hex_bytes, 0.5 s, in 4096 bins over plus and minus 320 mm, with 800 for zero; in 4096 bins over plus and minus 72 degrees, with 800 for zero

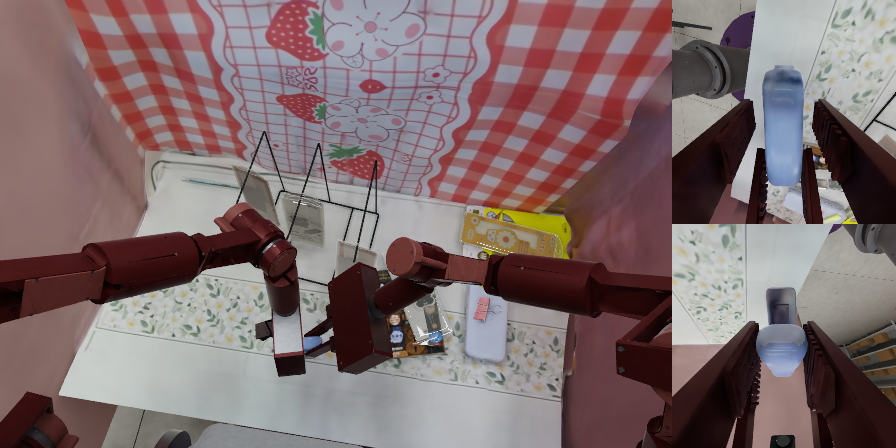R -39 922 185, -65 72 -22, 12 -19 -97, 26. L -79 918 181, -1 98 -19, -12 18 98, 39. Camera 1146, 0 91 41, 100 0 0

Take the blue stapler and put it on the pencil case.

800800800800800800CB88008007BD800800800750
